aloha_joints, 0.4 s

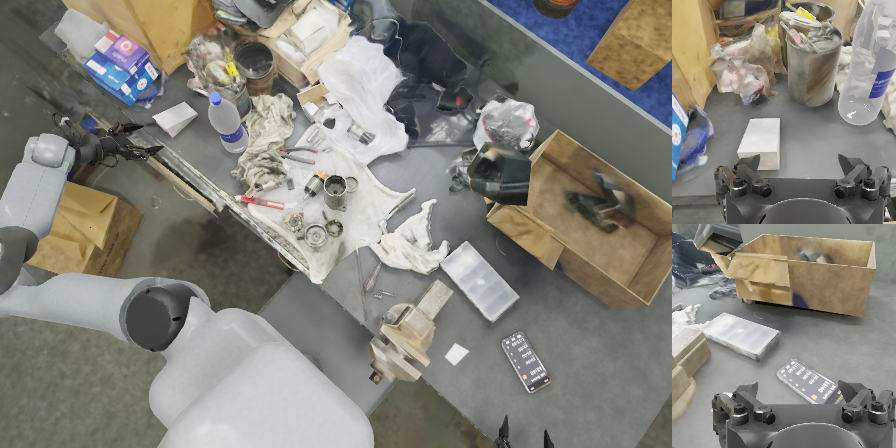R joints 84 -74 -86 117 3 -29 -78, 298 -455 203, 76 29 -59, 36 -93 1, 89. L joints 131 -33 -82 -68 -52 3 46, 223 740 128, 73 -3 -68, -4 -100 0, 89. Camera 145 -20 1322, 19 17 -97, 66 -75 0
[2.285, -0.584, -1.423, -1.195, -0.910, 0.052, 0.799, 1.00, 1.461, -1.296, -1.502, 2.037, 0.053, -0.513, -1.359, 1.00]

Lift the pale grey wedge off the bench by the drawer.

[2.156, -0.451, -1.270, -0.944, -0.940, 0.009, 0.870, 1.00, 1.461, -1.296, -1.502, 2.037, 0.053, -0.513, -1.359, 1.00]
